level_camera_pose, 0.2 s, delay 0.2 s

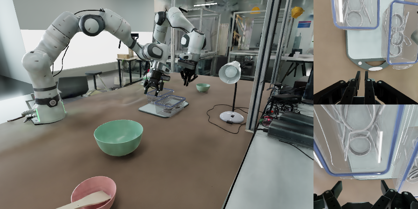R -46 379 1169, -28 88 -38, 80 0 -60, 88. L 207 324 1258, -17 98 12, -80 -21 57, 13. Camera 465, 0 36 93, 100 1 0
R489595542472588462580500440088 L552581565483598512420479557013

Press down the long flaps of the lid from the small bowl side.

R483582544484595474580497440087 L552581565483598512420479557014
